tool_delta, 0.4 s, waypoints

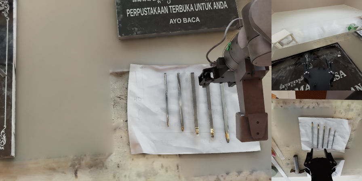R 185 661 187, -1 100 0, -100 -1 -5, 49. L -533 619 294, 16 57 81, 98 2 -21, 70. Camera 757, 1 97 25, 100 -1 0

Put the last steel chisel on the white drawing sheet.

done
